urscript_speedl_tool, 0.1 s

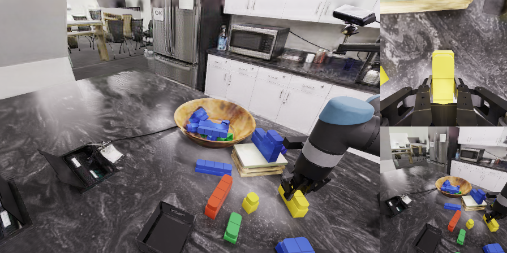R 325 459 326, 0 100 0, 100 0 9, 29. Camera 509, 2 57 82, 100 -4 0

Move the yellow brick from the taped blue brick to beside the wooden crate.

speedl(in_tool([0.000, 0.000, 0.000, 0.00, 0.00, 0.00]), a=5)
rq_move(239)
